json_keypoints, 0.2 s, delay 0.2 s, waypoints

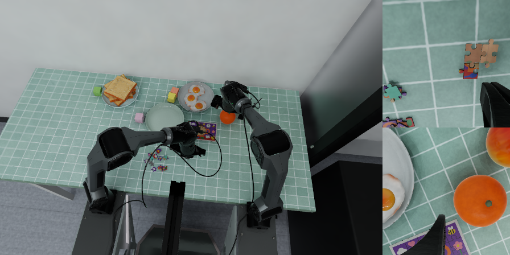R 404 -168 101, 23 -10 -97, -40 -92 0, 99. L 204 -7 34, 0 0 -100, -9 -100 0, 0. Camera -153 -37 979, 46 3 -89, 9 -100 2
{"right": {"points": [376.2, -155.7, 216.8, 427.4, -113.3, 100.6, 380.3, -222.2, 100.7]}, "left": {"points": [204.1, -6.3, 154.1, 203.4, -16.8, 34.1, 205.1, 3.1, 34.0]}}

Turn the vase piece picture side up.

{"right": {"points": [376.4, -156.0, 216.7, 427.8, -113.0, 100.5, 380.4, -223.0, 100.6]}, "left": {"points": [203.3, -7.9, 164.5, 202.7, -18.0, 44.5, 204.4, 1.9, 44.5]}}
